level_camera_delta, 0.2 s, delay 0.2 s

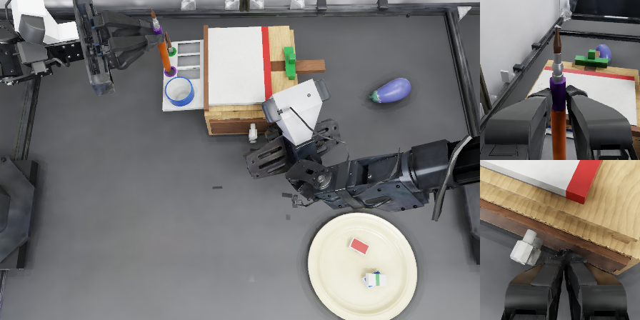R 48 613 248, -31 68 67, 92 2 40, 0. L -133 482 347, 95 9 29, 29 1 -96, 11. Camera 679, -1 95 30, 100 1 0

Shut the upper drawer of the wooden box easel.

R503498504501501499501 L500500500500500500489
